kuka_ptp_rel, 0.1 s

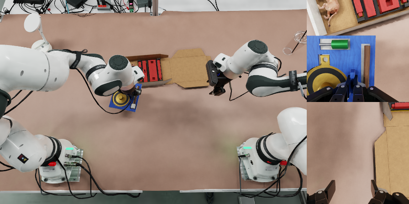R joints -78 46 99 -157 -55 139 -26, 320 -284 138, -2 25 -97, 100 7 0, 70. L joints -39 5 -15 -143 7 150 -48, 287 147 114, 2 -1 -100, -20 -98 1, 9. Camera -91 14 1037, 34 1 -94, 0 -100 -1

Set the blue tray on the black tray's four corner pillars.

R: GRIP(69.9)
L: PTP_REL {A1 0.03, A2 1.17, A3 0.32, A4 1.75, A5 0.14, A6 -0.63, A7 -0.29}
L: GRIP(0.3)
